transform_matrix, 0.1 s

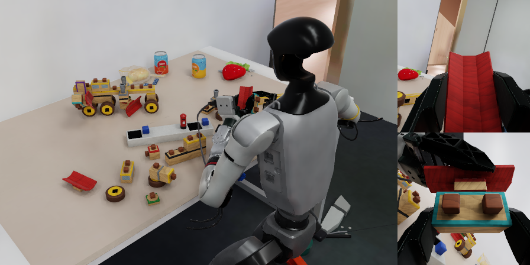R 232 -93 144, 40 84 37, 36 -52 78, 63. L 232 -68 178, 35 -84 41, -93 -26 26, 44. Camera -525 738 754, 65 -54 -54, -64 -77 -1
right matrix: -0.842 0.360 0.401 0.232 0.176 -0.519 0.837 -0.093 0.509 0.775 0.373 0.144; gripper: 0.063
left matrix: 0.111 -0.929 0.353 0.232 0.474 -0.263 -0.840 -0.068 0.873 0.261 0.412 0.178; gripper: 0.044

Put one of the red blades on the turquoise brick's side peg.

right matrix: -0.861 0.353 0.366 0.227 0.142 -0.525 0.839 -0.089 0.489 0.774 0.402 0.153; gripper: 0.049
left matrix: 0.130 -0.926 0.354 0.230 0.421 -0.272 -0.865 -0.073 0.898 0.261 0.354 0.167; gripper: 0.030
